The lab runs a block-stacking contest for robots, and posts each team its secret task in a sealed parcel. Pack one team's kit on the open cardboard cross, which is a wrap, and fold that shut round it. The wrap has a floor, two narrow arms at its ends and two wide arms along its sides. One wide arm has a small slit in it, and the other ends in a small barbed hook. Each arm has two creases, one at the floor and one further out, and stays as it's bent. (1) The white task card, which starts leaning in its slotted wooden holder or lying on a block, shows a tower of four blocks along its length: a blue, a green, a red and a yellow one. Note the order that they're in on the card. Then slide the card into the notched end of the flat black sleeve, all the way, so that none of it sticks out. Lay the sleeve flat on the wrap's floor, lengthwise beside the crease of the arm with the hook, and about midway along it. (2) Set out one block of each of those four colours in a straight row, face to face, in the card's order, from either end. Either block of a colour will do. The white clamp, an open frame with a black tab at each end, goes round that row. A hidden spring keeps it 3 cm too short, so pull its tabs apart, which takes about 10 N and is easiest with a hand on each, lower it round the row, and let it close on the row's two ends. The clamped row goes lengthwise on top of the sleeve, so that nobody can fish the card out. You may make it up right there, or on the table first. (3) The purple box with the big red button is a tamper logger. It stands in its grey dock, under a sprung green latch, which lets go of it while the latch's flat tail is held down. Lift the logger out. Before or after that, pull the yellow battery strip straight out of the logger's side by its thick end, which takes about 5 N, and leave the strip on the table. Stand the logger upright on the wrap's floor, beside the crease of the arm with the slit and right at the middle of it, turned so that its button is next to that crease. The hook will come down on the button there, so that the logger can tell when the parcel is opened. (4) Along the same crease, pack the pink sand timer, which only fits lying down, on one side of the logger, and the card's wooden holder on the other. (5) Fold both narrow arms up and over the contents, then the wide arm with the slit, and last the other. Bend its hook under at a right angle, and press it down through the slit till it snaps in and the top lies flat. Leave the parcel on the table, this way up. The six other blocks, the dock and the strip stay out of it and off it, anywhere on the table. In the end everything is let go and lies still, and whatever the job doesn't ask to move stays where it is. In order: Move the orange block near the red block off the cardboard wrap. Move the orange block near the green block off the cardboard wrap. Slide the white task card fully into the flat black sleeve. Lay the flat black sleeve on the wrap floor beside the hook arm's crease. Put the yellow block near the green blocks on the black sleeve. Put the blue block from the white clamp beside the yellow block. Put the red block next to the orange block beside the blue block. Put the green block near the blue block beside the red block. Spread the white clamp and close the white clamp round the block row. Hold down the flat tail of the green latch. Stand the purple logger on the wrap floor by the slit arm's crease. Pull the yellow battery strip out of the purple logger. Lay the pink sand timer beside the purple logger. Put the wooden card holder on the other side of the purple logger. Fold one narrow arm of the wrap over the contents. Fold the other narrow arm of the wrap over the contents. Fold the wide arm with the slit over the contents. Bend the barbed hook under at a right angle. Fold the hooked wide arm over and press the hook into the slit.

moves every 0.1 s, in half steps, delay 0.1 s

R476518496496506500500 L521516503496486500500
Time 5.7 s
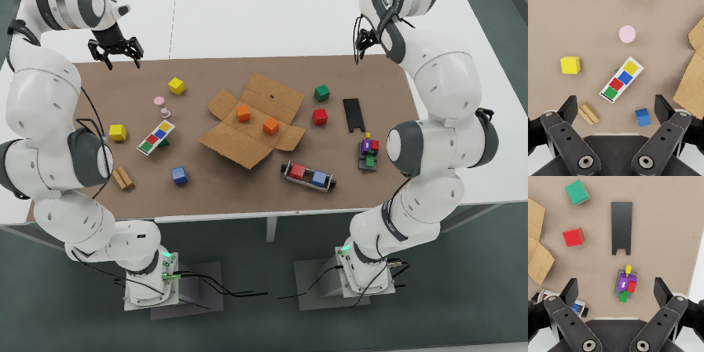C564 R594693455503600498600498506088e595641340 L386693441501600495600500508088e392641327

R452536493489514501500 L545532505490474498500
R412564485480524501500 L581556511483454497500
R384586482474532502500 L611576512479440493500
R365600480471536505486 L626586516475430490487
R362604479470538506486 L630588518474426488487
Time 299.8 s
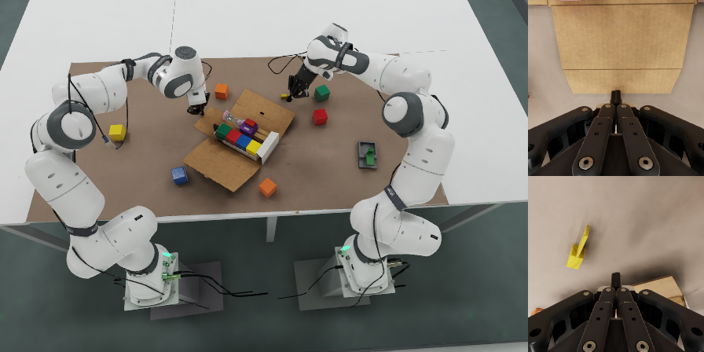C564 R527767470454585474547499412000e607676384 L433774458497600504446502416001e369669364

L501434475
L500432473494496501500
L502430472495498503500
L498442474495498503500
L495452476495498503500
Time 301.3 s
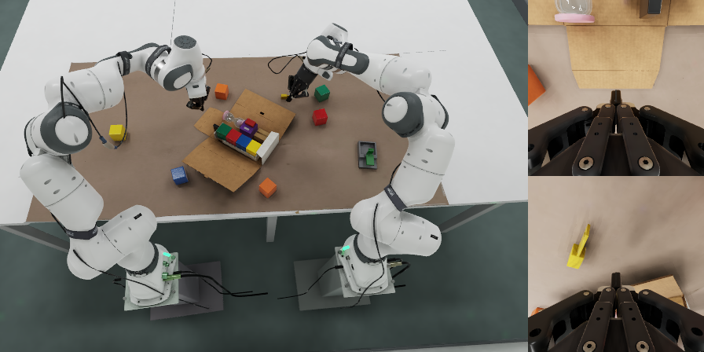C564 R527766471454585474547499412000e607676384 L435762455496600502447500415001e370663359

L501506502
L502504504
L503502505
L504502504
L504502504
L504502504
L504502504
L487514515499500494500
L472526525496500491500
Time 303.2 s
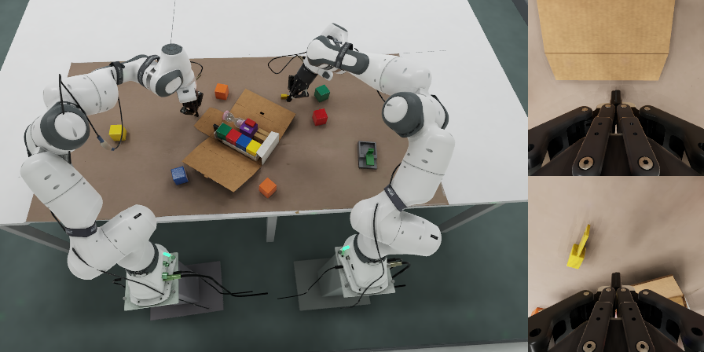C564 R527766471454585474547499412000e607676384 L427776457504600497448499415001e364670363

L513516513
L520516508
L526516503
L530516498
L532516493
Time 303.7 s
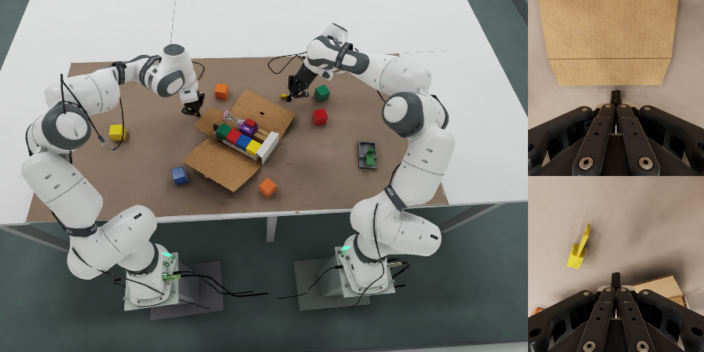C564 R527766471454585474547499412000e607676384 L429776457504600497446500416001e365670363

L531516491
L525516492
L521516492
L521516492
L521516492
L521516492
L521516492
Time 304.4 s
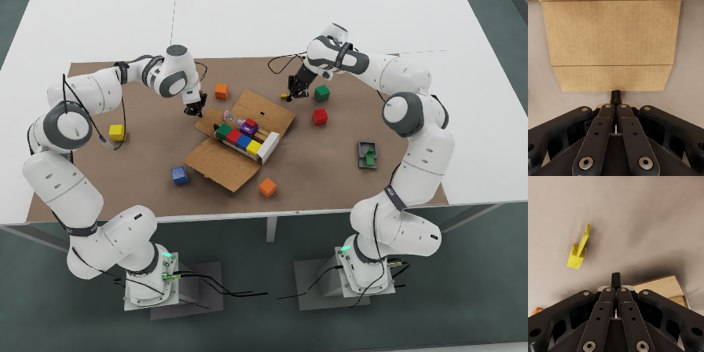C564 R527766471454585474547499412000e607676384 L431776457504600498446500416001e366670364

L521516492
L517514489
L511514490
L504514491
L503514492
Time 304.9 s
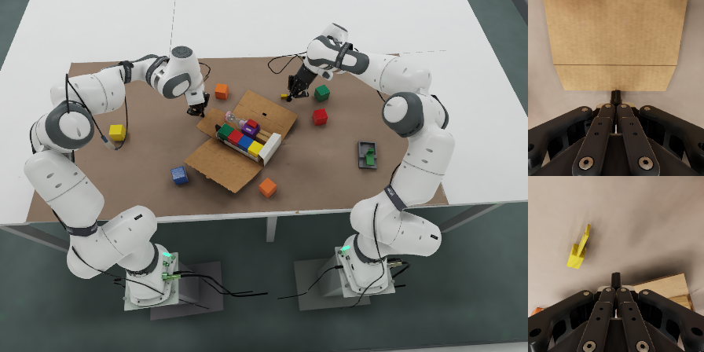C564 R527766471454585474547499412000e607676384 L433776457501600500447501415001e367670364

L501514493
L501514493
L501514493
L501514493
L501514493
L501514493
L501514493
L501514493
L507510492
L513504494496502497500
L514498493
L515492490
L513484491
L511478490
L506470490
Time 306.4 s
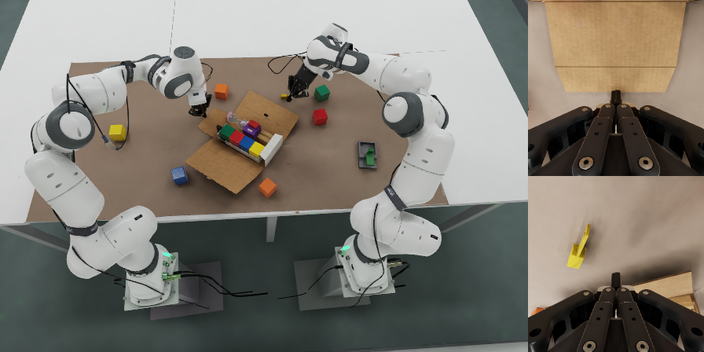C564 R527766471454585474547499412000e607676384 L436776456502600500445501416001e368670364

L503460492
L496450497
L491442500
L486438498
L479432499
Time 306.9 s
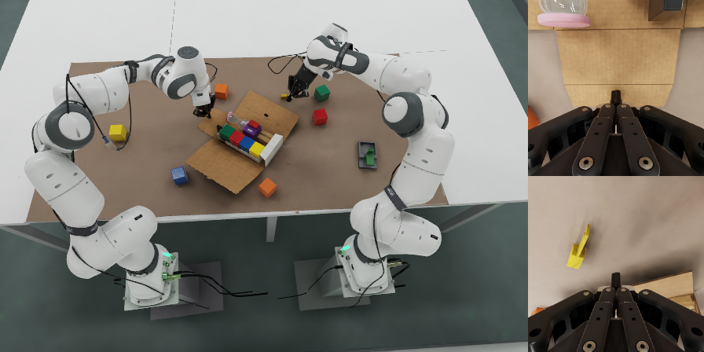C564 R527766471454585474547499412000e607676384 L441773454504600500445502417001e368669364

L478432500
L476434501
L472444503
L469454504
L467462505
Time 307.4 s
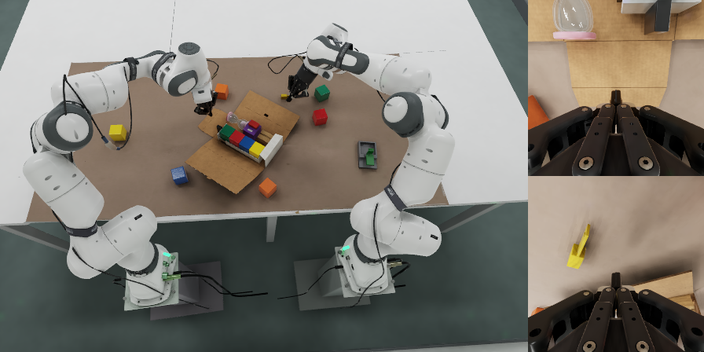C564 R527766471454585474547499412000e607676384 L443768452504600500444502417001e369667362

L467464505
L467466505
L470468508
L481474507
L491486504
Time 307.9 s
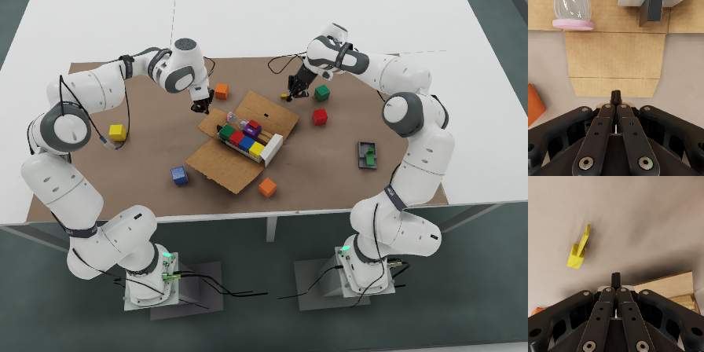C564 R527766471454585474547499412000e607676384 L440765453503600499447500415001e369666361

hold
L504504500
L504506500
L504506500
L504506500
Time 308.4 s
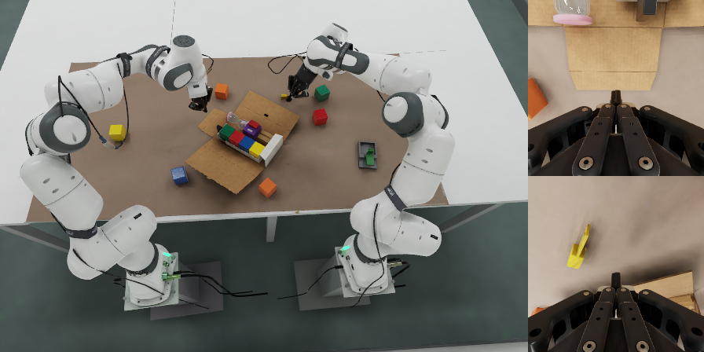C564 R527766471454585474547499412000e607676384 L439763453502600499446500416001e369664360

L504506500
L504506500
L504506500
L504506500
L504506500
L503506501
L503504501
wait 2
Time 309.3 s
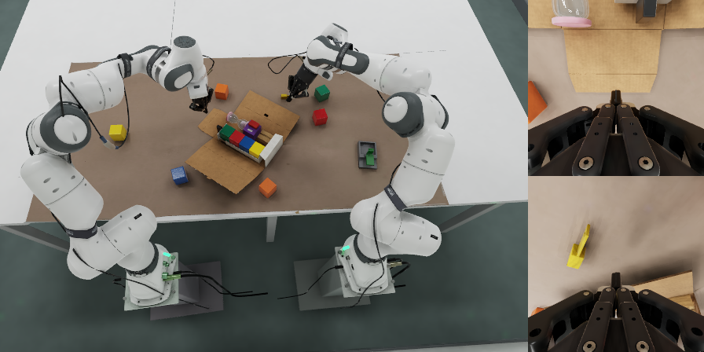C564 R527767471454585474547499412000e607676384 L439764453502600498446499416001e369665360

hold
L500498504
L500498504
R487480482503502496500 L484506517
R471458465504502494500 L467516528
R451430433505502488500 L456526537502502499500
R443408408509502482500 L455534540
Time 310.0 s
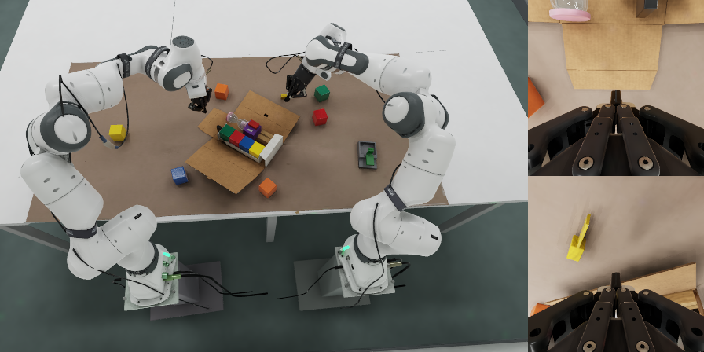C564 R524764469453584475547500412000e607674383 L437765454502600498446499416001e369665361

R433410384512504479500 L471542532
R432424368513506473500 L486550525
R433456357513508471500 L497550517
R432480355514508471500 L503548514
R429496357515508472500 L503540514
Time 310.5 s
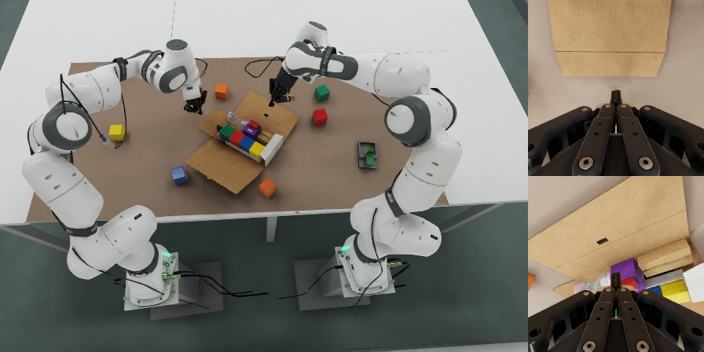C564 R506750449461590479546499411000e599658370 L432772457504600496446499416001e367669363

R424500361515508472500 L500536513505502502500
R423498364513508473500 L498522514505502502500
R421494367514510475500 L497512513505502502500
R436502393515508477500 L497512513505502502500
R452512417515506481500 L497512513505502502500
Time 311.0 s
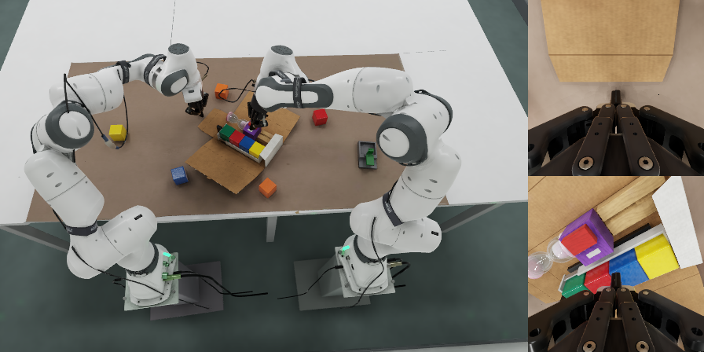C564 R487751421474595485543497410000e588649356 L432776457504600496446499416000e366671365

R482532460513504487500 L497512513505502502500
R501548493511504490500 L497512513505502502500
R514550515508502494500 L498512510
R512548521507502496500 L499512507
R504542518 L499512503
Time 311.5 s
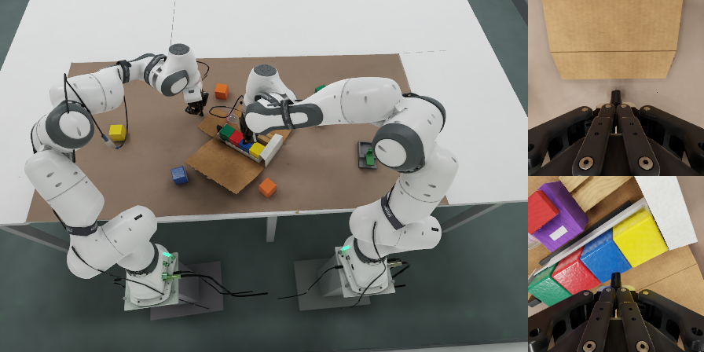C564 R483758411481597489541498409000e584647352 L432776458503600498444500417001e366671365

R499538516 L501512502
R498526514 L500512500
R497524513 L500512500
R499522512 L502512499
R499522512 L502512499
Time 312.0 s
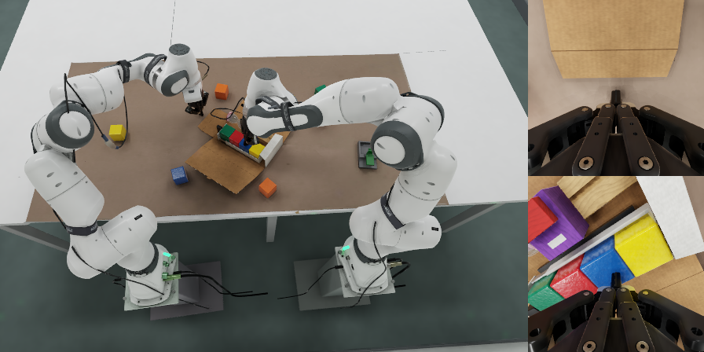C564 R483760412480598490541499409000e584648353 L432776459503600498444500417001e367671365

R499522512 L502512499
R499522512 L502512499
R499522512 L502512499
R499522512 L502512499
R499522512 L502512499
R499522512 L502512499
R499522512 L502512499
R499522512 L502512499
R499522512 L502512499
R499522512 L508512494
R499522512 L517512489
R499522512 L523512484
R499522512 L531512478
R499522512 L538514472
R499522512 L500500500500500500500
R499522512
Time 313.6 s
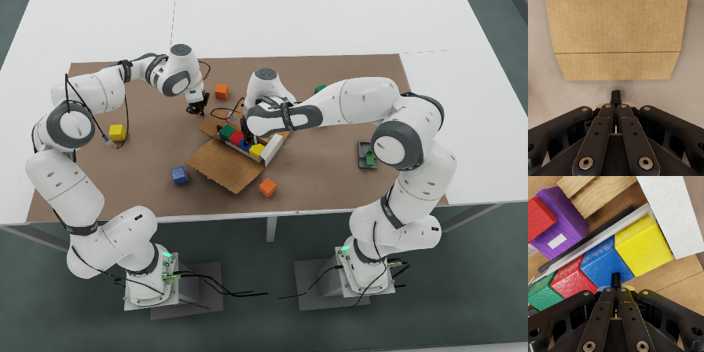C564 R483760412480598490541499409000e584648353 L433776459502600499444501417001e367671365

R499522512 L487500506
R499522512 L487500506
R499522512 L491500504e497502499
R499522512 L499500498e500500500
R499522512 L504500494e502498499
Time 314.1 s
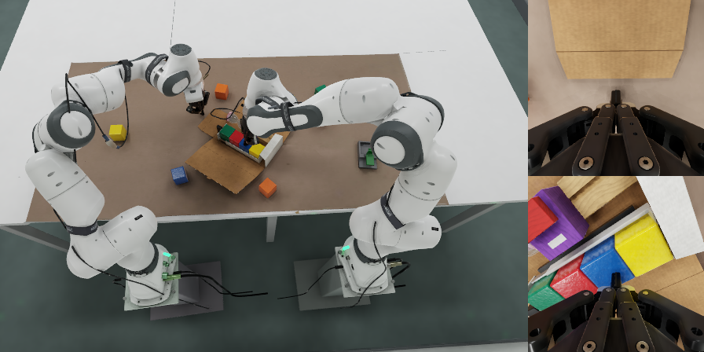C564 R483760412480598490541499409000e584648353 L433776460502600500444501417001e367672366

R499522512 L504500494e502498499
R499522512 L504500494
R499522512 L504500494
R499522512 L504500494
R499522512 L504500494
R499522512 L504500494
R499522512 L504500494
R499522512 L504500494
R499522512 L504500494
R499522512 L504500494
R499522512 L504500494
R499522512 L504500494
R499522512 L504500494
R499522512 L504500494
R500516509e496506511 L504500494
R499506503500500500500e497502504 L504500494
R500500500e500500500 L504500494
Re500500500 L504500494
L504500494
L504500494
L504500494
L504500494
L504500494
L504500494
L504500494
L504500494
L504500494
L504500494
L504500494
L504500494
L504500494
R501506502 L504500491
R500512500 L505500488
R500518500 L506502486497498499500
R500524500 L509502482
R500524500 L513502480
R500524500 L516504479
R500524500 L519504475
R500524500 L521504474
R500524500 L521504474
R500500500 L500500500500500500500
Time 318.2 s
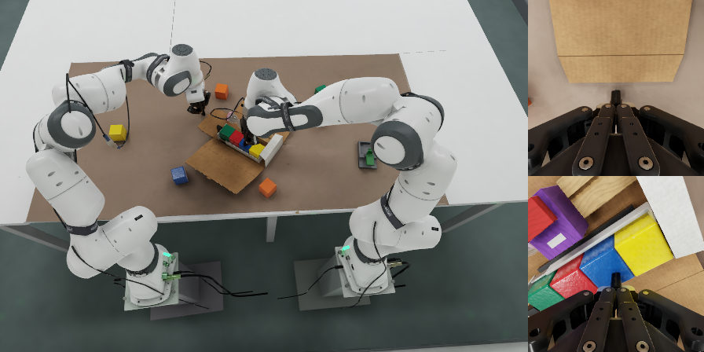C564 R483760411480598490540499409000e584648353 L434776459502600500444501417001e367672366

hold
hold
hold
Le500500500
L500500500e500500500
Le500500500
Le500500500
hold
hold
hold
hold
Re500500500
Re500500500
Re500500500
Re500500500
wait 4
R500506500 L501502493497498499500
R500512500 L503504483
R500516500 L505504482
R500522500 L506506481
R500522500 L508506480
R500522500 L510506479
R500522500 L511506477
R500522500 L511506477
R500522500 L513506476
R500522500 L514508475
R500522500 L516508474
R500522500 L518508473
R500522500 L522508471
R500522500 L521508470
R500522500 L522508469
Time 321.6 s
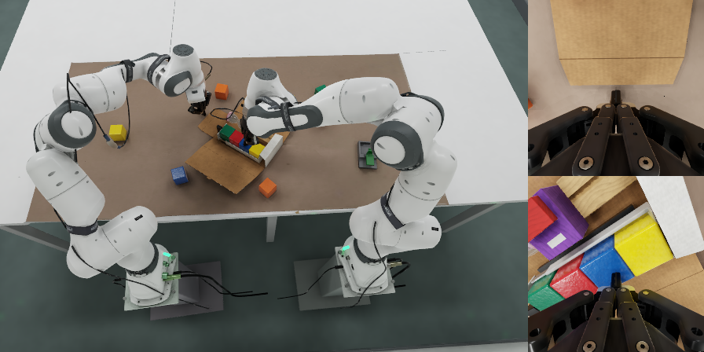C564 R483760411480598490540499408000e584648353 L435776459502600500444501417001e368672366

R500522500 L521508470
R500500500 L500500500500500500500
hold
hold
hold
Le500500500
Le500500500
Le500500500
Le500500500
hold
hold
hold
hold
Re500500500
Re500500500
Re500500500
Re500500500
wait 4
R500506500 L504500498
R500512500 L506500495497498499500
R500518500 L512500492
R500524500 L515498490
R500524500 L520498486
R500524500 L523498484
R500524500 L525498483
R500524500 L522498482
R500524500 L518498482
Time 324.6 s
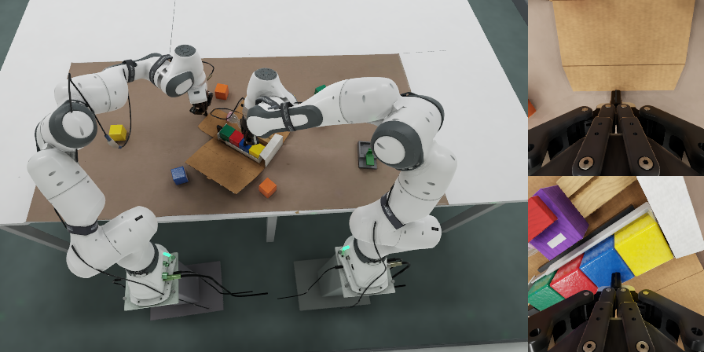C564 R483760411480598490540499408000e584648353 L436776458502600500444501417001e368672366

R500524500 L518496482
R500524500 L518496482
R500524500 L518494482
R500524500 L518492482
R500524500 L518490482
R500524500 L518488482
R500524500 L518484482
R500524500 L518480482
R500524500 L518474482
R500524500 L518466482
R500524500 L518458482
R500524500 L520448481
R500524500 L519442479
R500524500 L512438479496496502500
R500524500 L505434479496496502500
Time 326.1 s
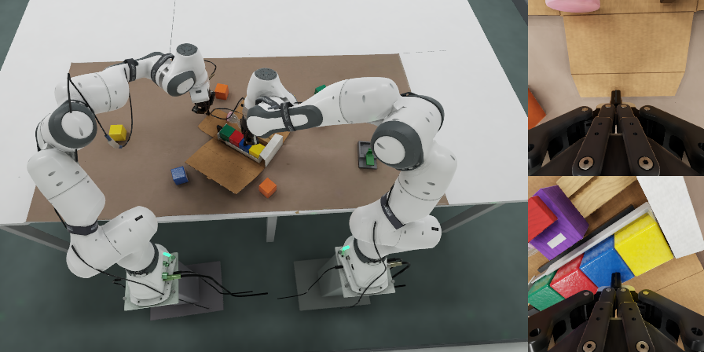C564 R483760411480598490540499408000e584648353 L440774458503600500443502418001e369671366

R500524500 L503430479497494504500
R500524500 L500428478497494504500
R500524500 L496438478496496504500
R500524500 L491448478496496506500
R500524500 L488458479496496504500
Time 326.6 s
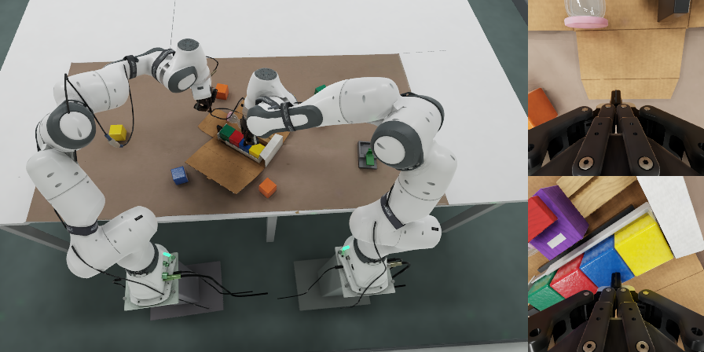C564 R483760411480598490540499408000e584648353 L443768457504600500444502417001e369670365

R500524500 L488462481497496504500
R500524500 L488464481497496504500
R500524500 L488464481497496504500
R500524500 L488466484
R500524500 L490476489
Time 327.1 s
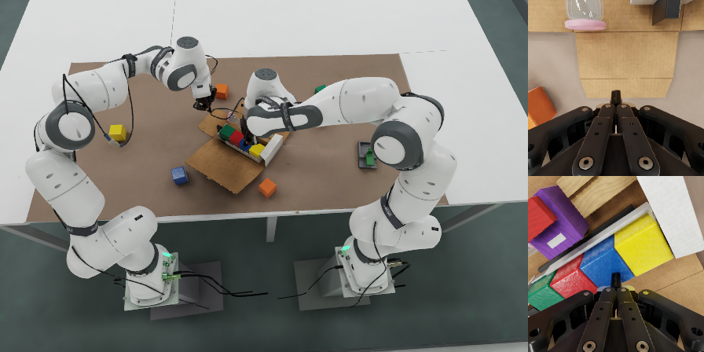C564 R483760411480598490540499408000e584648353 L442766456504600499445501417001e370669364

R500524500 L494488492
R500524500 L498500492
R500524500 L501508493
R500524500 L500510496
R500524500 L502508499
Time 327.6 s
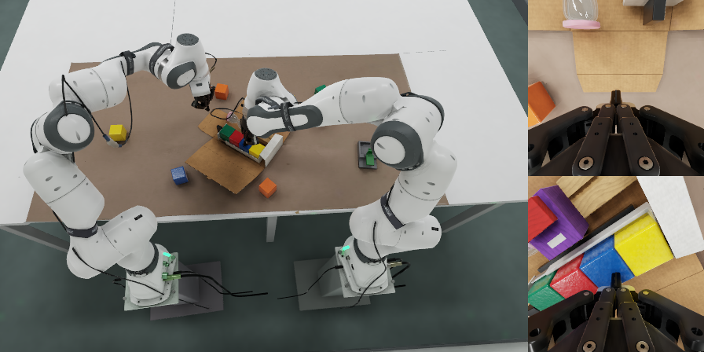C564 R483760411480598490540499408000e584648353 L441762454501600499445500416001e371665362

R500524500 L502506504
R500524500 L505502506
R500524500 L508502507
R500524500 L508502507
R500524500 L507502505
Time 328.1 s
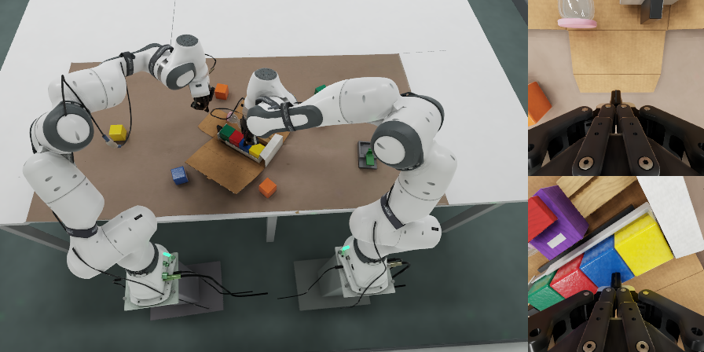C564 R483760411480598490540499408000e584648353 L440763454501600498445499416001e370665362

R500524500 L506502504
R500524500 L504504503
R500524500 L504504503
R500524500 L504504503
R500524500 L503502501
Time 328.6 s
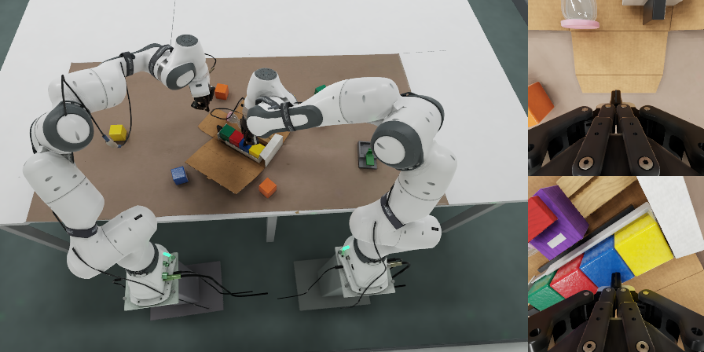C564 R483760411480598490540499408000e584648353 L441763454502600499445500416001e370666362

R500524500
R500524500
R500524500
R500524500
R500524500
R500524500
R500524500
R500524500 L484512508
R500524500 L469526513502500504500
R500524500 L458540519
R500524500 L453550521504502504500
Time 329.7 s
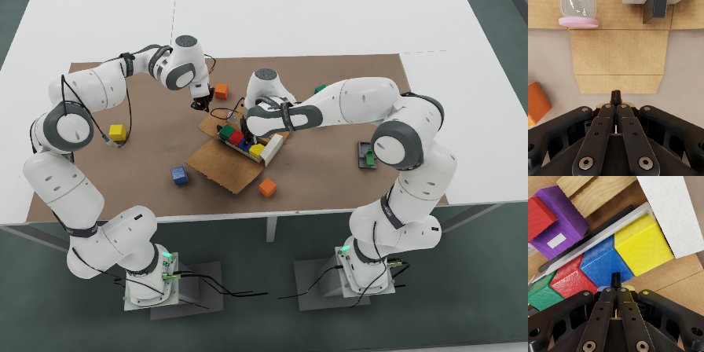C564 R483760411480598490540499408000e584648353 L440765455502600498446500416001e370666362

R500524500 L463554516504502504500
R500524500 L478556509
R500524500 L488550504
R500524500 L496544500
R500524500 L496536500
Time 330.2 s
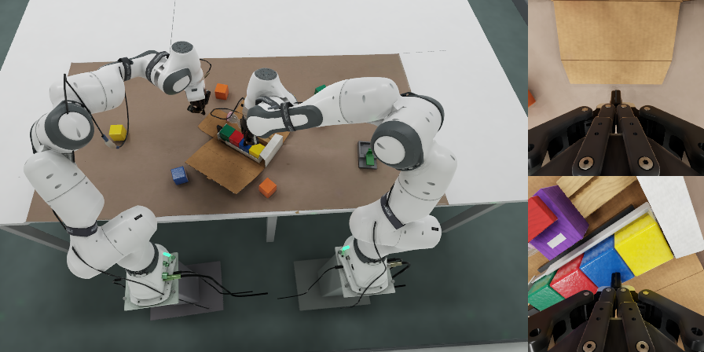C564 R483760411480598490540499408000e584648353 L435773457502600499446500416001e368669364

R500524500 L496532502
R500524500 L494524501
R500524500 L494518501
R500524500 L494514501
R500524500 L494510501
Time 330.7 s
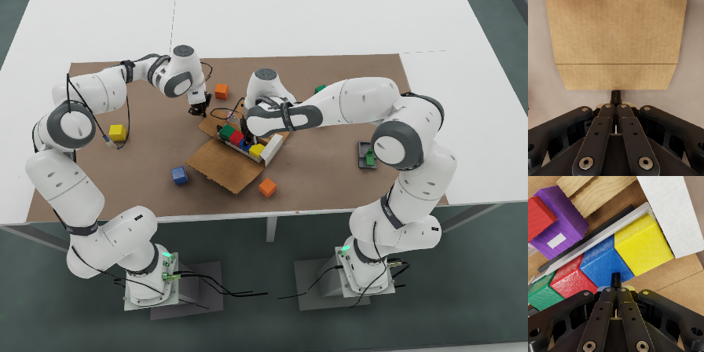C564 R483760411480598490540499408000e584648353 L435776457502600499445500416001e368671365

R500524500 L494510501
R500524500 L496510500
R500524500 L495510498
R500524500 L495510498
R500524500 L496510497
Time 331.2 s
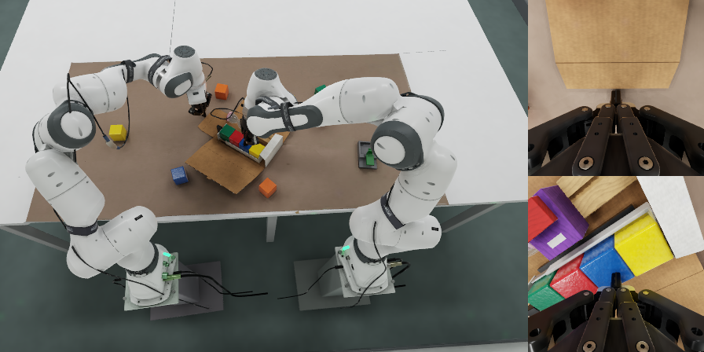C564 R483760411480598490540499408000e584648353 L435776457501600500445500417001e368671365

R500524500 L496510497
R500524500 L496510497
R500524500 L496510497
R500524500 L496510497
R500524500 L503510492
R500524500 L510510488
R500524500 L516510483
R500524500 L522510478
R500524500 L519510479
R500524500 L516510479
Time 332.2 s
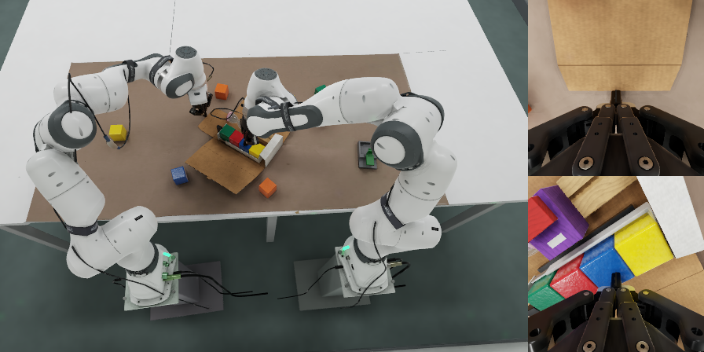C564 R483760411480598490540499408000e584648353 L436776457500600501445501416001e368671365

R500524500 L516508479
R500524500 L516506479
R500524500 L516506479
R500524500 L516504479
R500524500 L516502479
R500524500 L516500479
R500524500 L516500479
R500524500 L516498479
R500524500 L516498479
R500524500 L516496479
R500524500 L516494479
R500524500 L516494479
R500524500 L516492479
R500524500 L516492479
R500524500 L516490479
R500524500 L516488479
R500524500 L516488479
R500524500 L516488479
R500524500 L514488479
R500524500 L513490478
R500524500 L506492481
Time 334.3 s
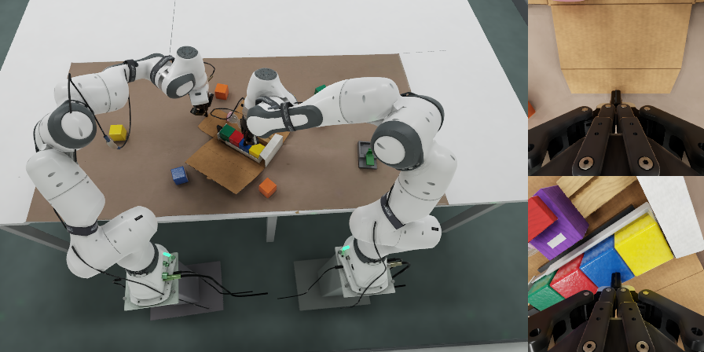C564 R483760411480598490540499408000e584648353 L437775457500600501445501417001e369670365

R500524500 L499492489
R500524500 L493492495
R500524500 L492492497
R500524500 L490492498
R500524500 L490496498
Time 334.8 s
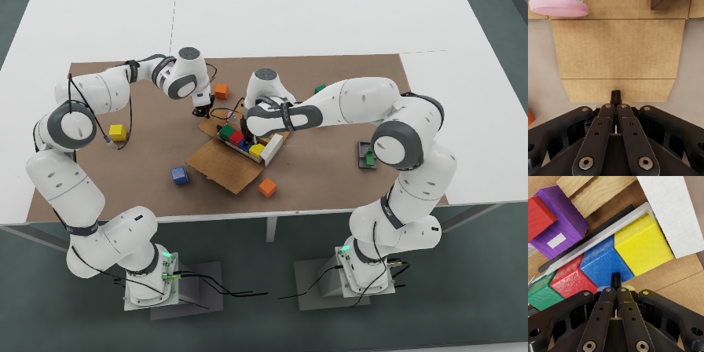C564 R483760411480598490540499408000e584648353 L439775455501600500445501416001e369670365

R500524500 L490498498
R500524500 L493500499
R500524500
R500524500
R500524500
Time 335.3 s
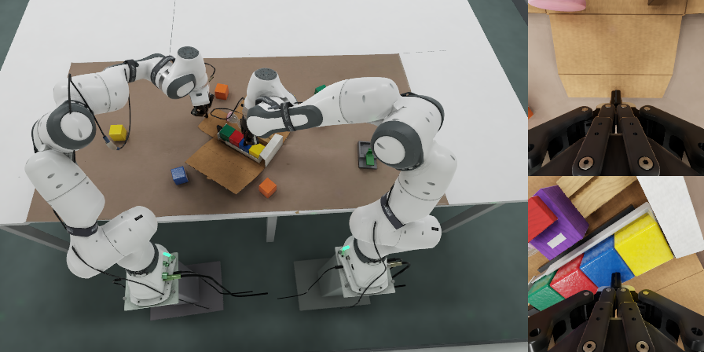C564 R483760411480598490540499408000e584648353 L438774455500600501446500416001e369668364

R500524500
R500524500
R500514500 L496472504
R500504500 L488442508
R500472500 L480432478491502487500
R500442500 L472432449483502475500
R498408496499496498540 L464452404472502458500
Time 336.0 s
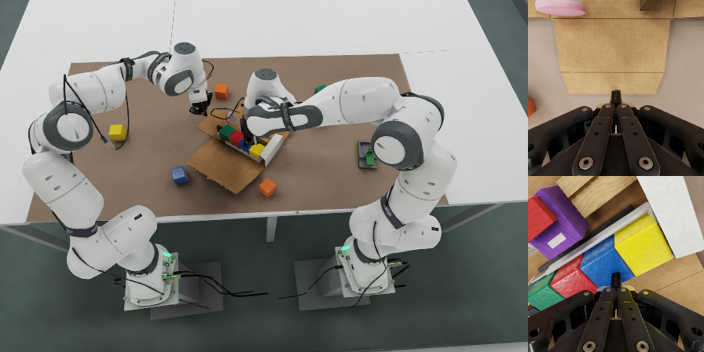C564 R483760411480598490540499408000e584648353 L437769453503600497446500416001e367667361

R496378491501492497540 L457478369465500444500
R488356466504470491540 L459496346461500435500
R480344441506450486538 L467500340460500428500
R471342419509434482526 L482496342459500422500
R464344410511424481514 L492486345459500418500
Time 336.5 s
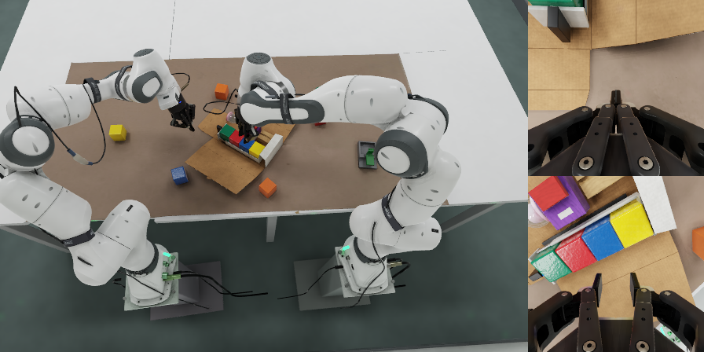C564 R481742407486598487552496415042e583645347 L427766428532591474446495416001e348667346

R463364425515420481500 L498480352459498418500
R466386441519416479500 L500476357461498417500
R464416464520416481500 L507492401474498435500
R461440479518416482500 L513512445486498453500
R457464495515416486500 L518512482495498471500
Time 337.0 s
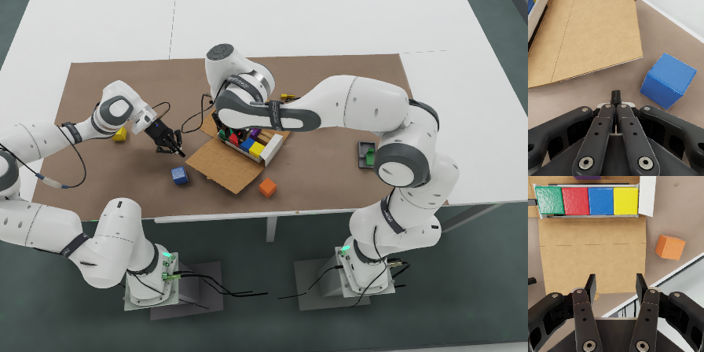C564 R475722393505600495586494449050e579644343 L422768400564562455445496416001e326682332

R453480503513416487500 L521502501498500483500
R453488510514416488500 L517494512503502492500
R453490510515416490500 L511492517504502496500
R455486509519416493500 L508494516505502497500
R455482509521416494500 L506494517505502497500
